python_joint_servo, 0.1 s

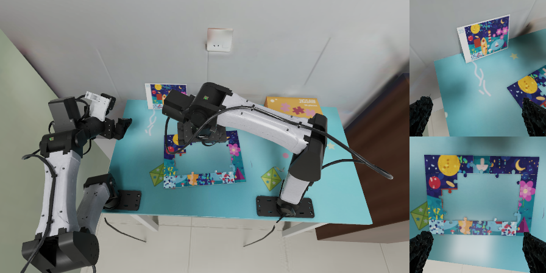R joints 68 100 101 -83 13 60, 159 -5 200, 26 4 -97, 12 -99 -1, 94. L joints 15 37 39 -44 31 23, 231 282 197, 75 -33 -57, -39 -92 1, 94. Camera -195 -25 826, 50 1 -87, 4 -100 1
right.servo_j([1.195, 1.746, 1.766, -1.452, 0.235, 1.053])
right.gripper.move(0.094)
left.servo_j([0.267, 0.642, 0.689, -0.759, 0.541, 0.404])
left.gripper.move(0.094)

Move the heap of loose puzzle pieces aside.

right.servo_j([1.186, 1.677, 1.629, -1.378, 0.170, 0.797])
right.gripper.move(0.086)
